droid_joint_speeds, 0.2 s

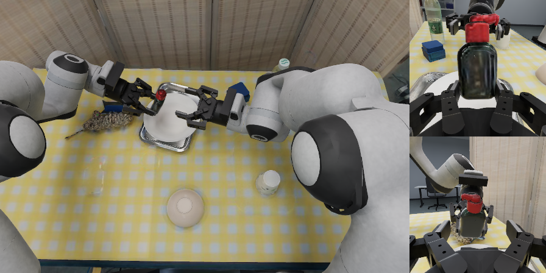R joints -3 33 10 -126 112 104 153, 566 35 165, 33 94 0, 94 -33 -1, 80. L joints 22 47 -16 -93 -47 97 89, 585 135 115, -27 -88 -38, -96 25 9, 47. Camera 126 -22 898, 40 -1 -92, -3 -100 0

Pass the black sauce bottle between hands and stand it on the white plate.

[0.00, 0.00, 0.00, 0.00, 0.00, 0.00, 0.00, 0.06, -0.01, 0.09, -0.05, 0.08, 0.01, -0.02, 0.08, 0.92]
